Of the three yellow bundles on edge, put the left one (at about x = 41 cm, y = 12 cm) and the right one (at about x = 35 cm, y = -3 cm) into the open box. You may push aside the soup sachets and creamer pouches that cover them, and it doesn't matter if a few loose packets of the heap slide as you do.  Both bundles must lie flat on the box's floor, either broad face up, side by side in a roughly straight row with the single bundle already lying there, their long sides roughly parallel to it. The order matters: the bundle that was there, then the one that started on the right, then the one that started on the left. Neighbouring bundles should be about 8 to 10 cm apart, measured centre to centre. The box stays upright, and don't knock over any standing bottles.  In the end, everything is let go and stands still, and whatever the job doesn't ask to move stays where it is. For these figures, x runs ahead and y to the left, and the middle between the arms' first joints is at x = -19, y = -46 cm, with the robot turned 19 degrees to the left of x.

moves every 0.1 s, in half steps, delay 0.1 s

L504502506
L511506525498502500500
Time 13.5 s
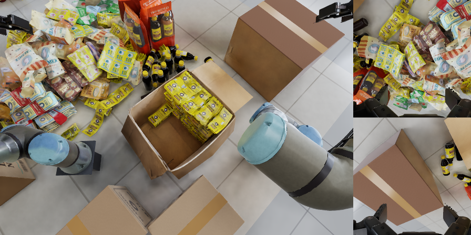C569 R633629390496587549400499495088 L364631380500589546400502497087

L525512555496504500500
L540520586494508502500
L552532611494508502500
L565550634492510502500
L574570650492512502500
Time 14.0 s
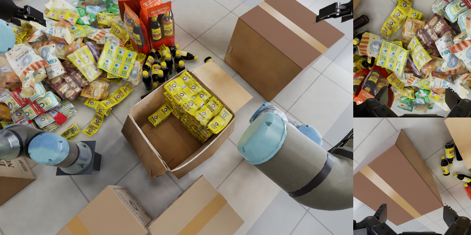C569 R633629390496587549400499495088 L375639402502591541400501502087

L584592663490514503500
L592616667490514503500
L598642667488514503500
L598666661488516501500
L596686649488516501500
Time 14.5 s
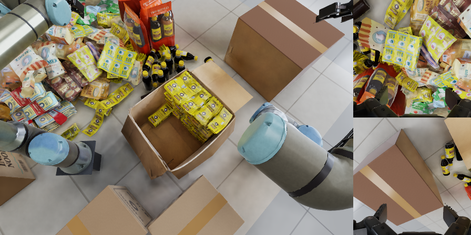C569 R633629390496587549400499495088 L393664435504594534401500512087

L593702635488516501500
L590712615488514501500
L581718596488514501500
L572714574490512501500
L559700555492512502500
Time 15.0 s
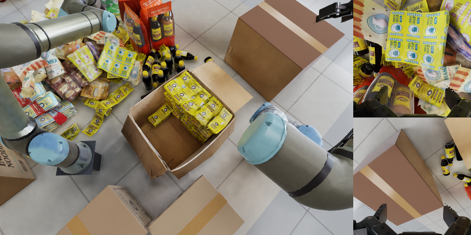C569 R633629390496587549400499495088 L412711461506597524403500523087

L550678539492510502500
L539650526494508502500
L527616515496506502500
L516572507
L506532502
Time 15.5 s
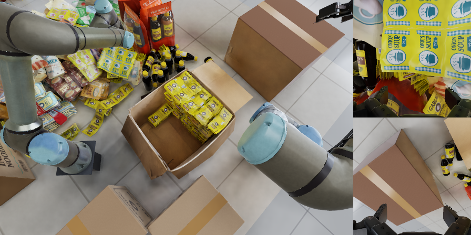C569 R633629390496587549400499495088 L420743466506598520404500529087

L504508500
hold
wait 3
L500512502498500500493
L502522504498500500493
L502530506500500500487
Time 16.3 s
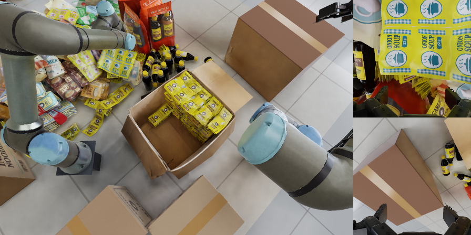C569 R633629390496587549400499495088 L421746467506598519404500529081

L502530506500500500493
L502530506500500500487
L502532504500500500493
L502530504500500500487
L502530504500500500493
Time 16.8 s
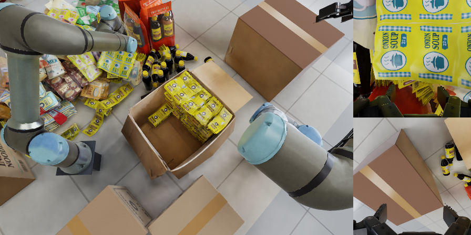C569 R633629390496587549400499495088 L421752468506598520404500529067

L498528498500500500488
L496526492500500500494
L491516480500500500494
L489510473
L488502469
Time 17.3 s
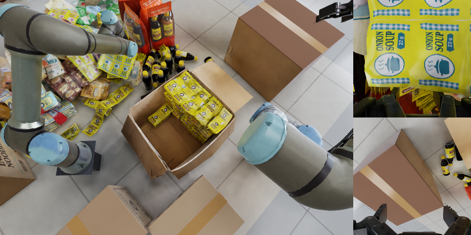C569 R633629390496587549400499495088 L420758465506598519404500529054

L489496471
L489496471
L489496471
L487496473
L489494471
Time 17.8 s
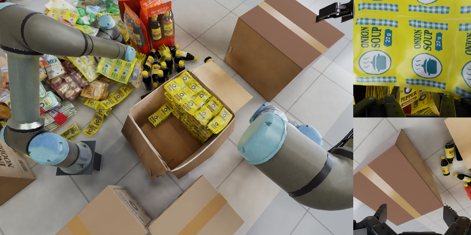C569 R633629390496587549400499495088 L418758458506598519404500529054

L489494471
L489494473
L489496473
L489496475
L493496482
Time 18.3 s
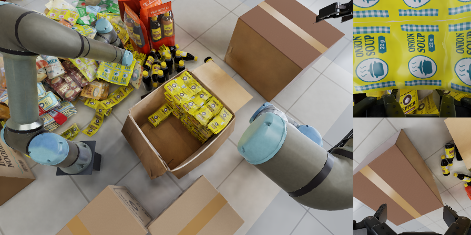C569 R633629390496587549400499495088 L415758452506598519404500529054

L495494486
L495494484
L493494482
L495484486
L495476490
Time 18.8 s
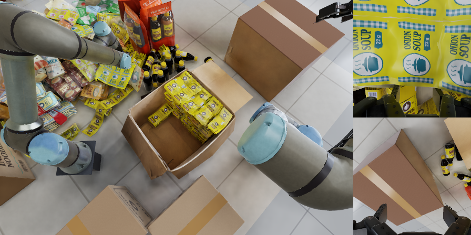C569 R633629390496587549400499495088 L414757448506598519404500529054

L498466496
L500466500
L502464504
L502464506
L502474504
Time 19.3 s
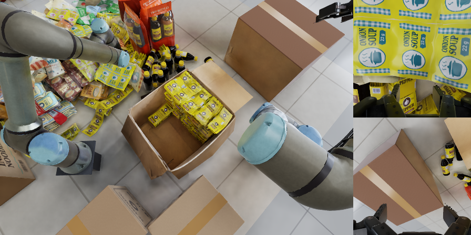C569 R633629390496587549400499495088 L413750448506598519404500529054

L502486504
L500496502
L500496502
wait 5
L530510506496500500500
L597534513486500503500
L660558512478500507500
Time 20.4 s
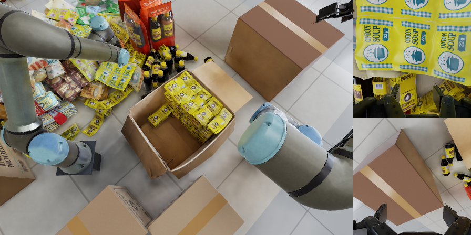C569 R633629390496587549400499495088 L423752449505599515404501529054

L652558504480500507500
L580536496490500503500
L522514497
L500506498
L500504498
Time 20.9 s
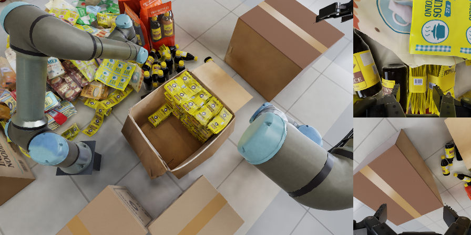C569 R633629390496587549400499495088 L438757450503600508404500529054

L500504498
L500504498
L500504498
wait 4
L498512502500500500490
L496522506500500500490
L496520506500500500491
L498516506500500500491
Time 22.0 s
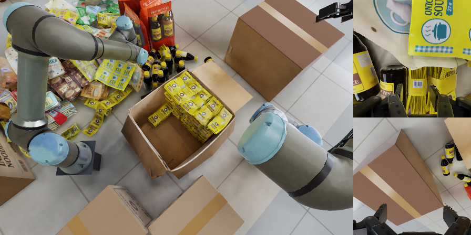C569 R633629390496587549400499495088 L437760450503600508404500529045

L498516506500500500491
L498518506500500500491
L498516506
L500516502
L500512502
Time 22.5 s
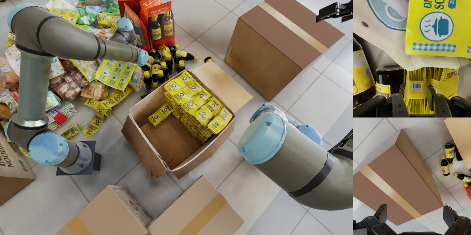C569 R633629390496587549400499495088 L437764451503600508404500529036

L500512502
L500510502
L500514502
L500508502
L500508502
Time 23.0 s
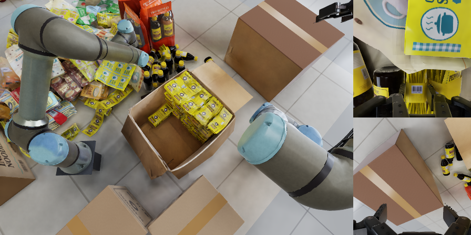C569 R633629390496587549400499495088 L437767451503600508404500529036

L500506502
L500508502
L498508502
L500506502
L500504502
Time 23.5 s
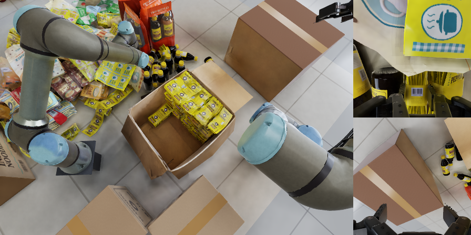C569 R633629390496587549400499495088 L437768451503600508404500529036

L500504500
L500504500
L500506500
L500506500
L500506500
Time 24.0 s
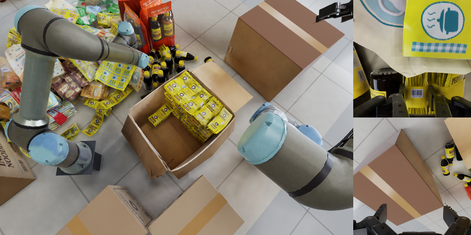C569 R633629390496587549400499495088 L437770451503600508404500529036

L500504502
L500506502
L500506502
L500506502
L500504502
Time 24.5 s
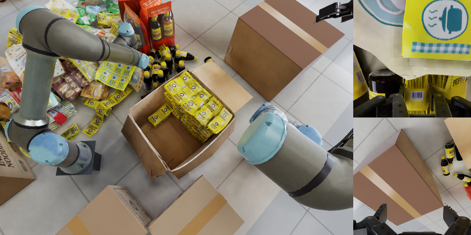C569 R633629390496587549400499495088 L437771451503600508404500529036

L500504502
hold
hold
hold
hold
L500500500500500500465
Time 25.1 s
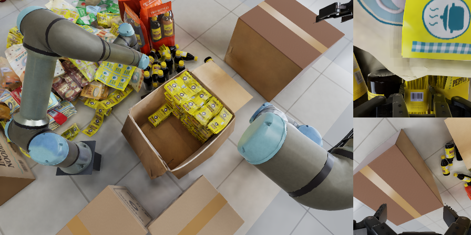C569 R633629390496587549400499495088 L437771451503600508404500529035

L500500500500500500465
L500500500500500500466
L500500500500500500475
L500500500500500500476
L500500500500500500477
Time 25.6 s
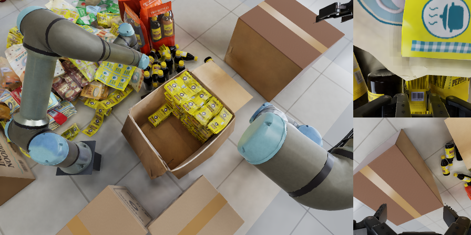C569 R633629390496587549400499495088 L437771451503600508404500529024

L500500500500500500477
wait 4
L498490500
L498482500
L498470500
L500464502
L500466500
L500468500
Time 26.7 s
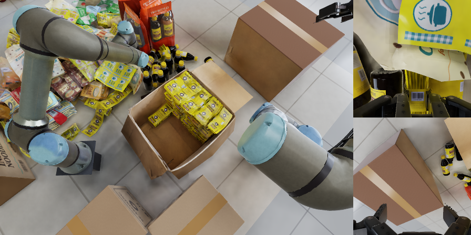C569 R633629390496587549400499495088 L436766451503600508404500529024

L500466500
L502462500
L502472500
L502472500
L500470498
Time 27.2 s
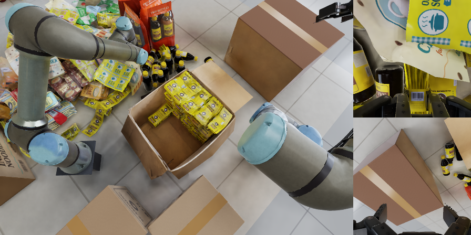C569 R633629390496587549400499495088 L436761451503600508404500529024

L500462498
L502474500
L502474500
L502470500
L502460500
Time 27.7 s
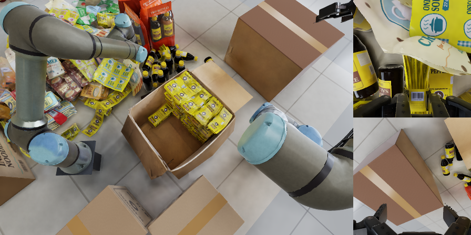C569 R633629390496587549400499495088 L436755450503600508404500529024

L502472500
L502484500
L502494500
L502494500
hold
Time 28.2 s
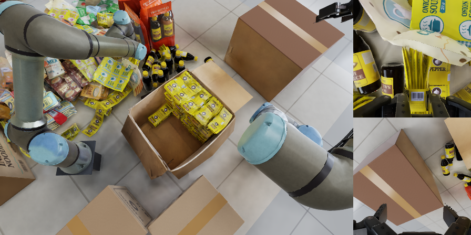C569 R633629390496587549400499495088 L436752450503600508404500529024

hold
hold
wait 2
L502480500
L508424498500506500490
L512350493498510500490
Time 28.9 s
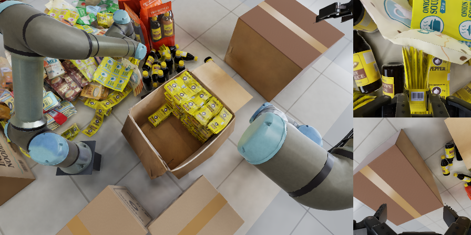C569 R633629390496587549400499495088 L437744450503600507405500531024

L515292481498514500490
L508278466498514500490
L500302460500514500490
L496362468500510500490
L499436484
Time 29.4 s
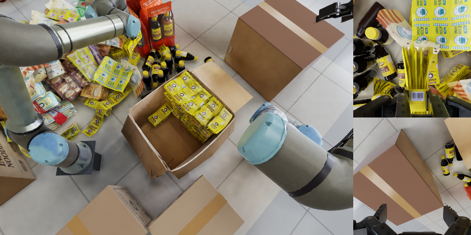C569 R633629390496587549400499495088 L438704443503600506408500539024

L500484496
hold
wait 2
L512500491
L546496464500504500490
L590492421498508500490
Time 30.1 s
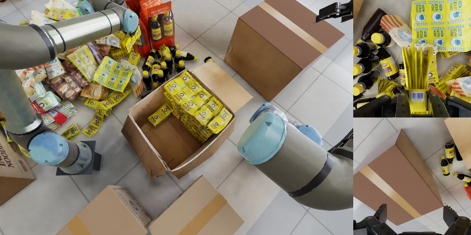C569 R633629390496587549400499495088 L443703439503600506409501541024

L631484375498514500490
L655482332498516502490
L665482292500520502490
L656484264500522500490
L635488241500524500490
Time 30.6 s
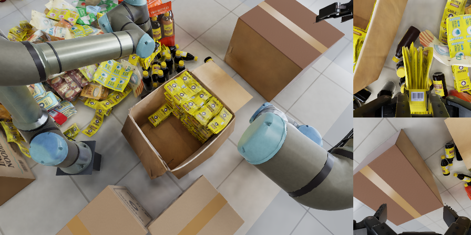C569 R633629390496587549400499495088 L473699403503600505415500552024

L608492231500524500490
L578496232500524502490
L547500246500524500490
L520504269500522500490
L498510302500520500490
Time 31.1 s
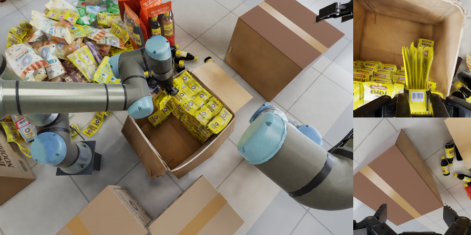C569 R633629390496587549400499495088 L490699344504600504426500567024

L488510339500516500490
L484510381500512500490
L488506429500506500490
L494502470
L498500494
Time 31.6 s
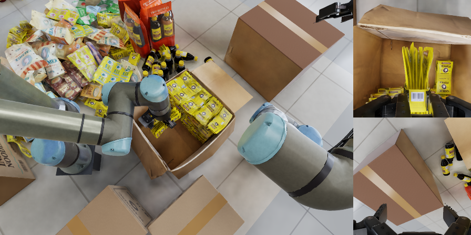C569 R633629390496587549400499495088 L488700320504600503432501573024

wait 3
L500506500
L508522502498500500490
L518544503496500498490
L524568505492500496490
L526588505490498493490
